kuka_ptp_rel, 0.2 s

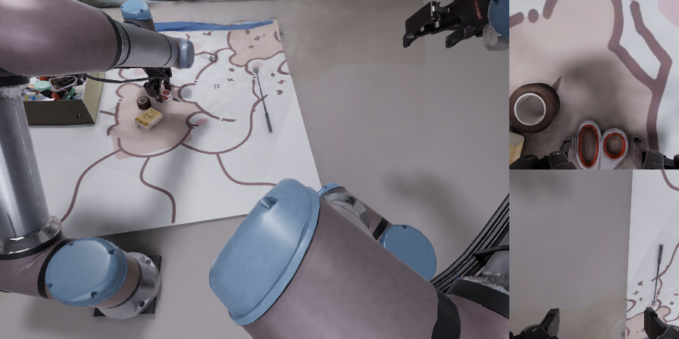R joints 44 -125 110 -94 -69 -41, 379 -366 421, 47 2 -88, 0 100 2, 88. L joints 78 -55 93 -128 -90 100, 668 299 15, 0 0 -100, 93 -36 0, 62. Camera -103 20 741, 51 -6 -86, -5 -100 4

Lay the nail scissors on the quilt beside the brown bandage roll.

R: GRIP(87.6)
L: PTP_REL {A1 0.07, A2 -1.33, A3 -2.08, A4 3.61, A5 0.46, A6 -1.34}
L: GRIP(77.9)
